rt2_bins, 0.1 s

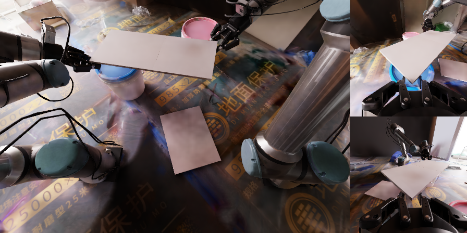R 471 -104 227, -50 75 -44, 83 56 0, 41. L 384 387 225, 41 -61 -67, -83 -56 0, 40. Camera -64 32 651, 43 3 -90, 2 -100 -2

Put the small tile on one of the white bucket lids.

0 127 131 128 128 128 127 138 129 132 127 128 128 127 138
